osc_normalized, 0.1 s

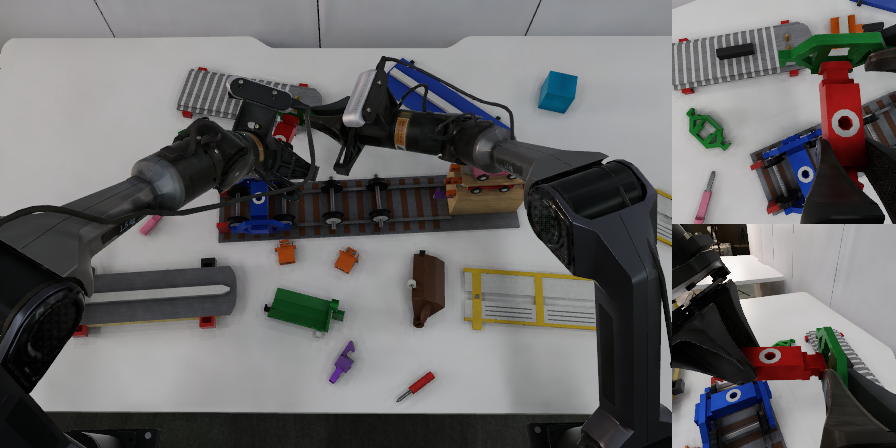R 474 33 149, 33 91 -25, 94 -34 1, 8. L 410 94 148, 49 -17 -86, -35 -94 -1, 26. Camera 11 5 845, 38 0 -92, -2 -100 -1

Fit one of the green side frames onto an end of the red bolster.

[-0.011, 0.005, -0.005, -0.005, 0.001, -0.004, 1.00, 0.000, 0.000, 0.000, 0.000, 0.000, 0.000, 1.00]
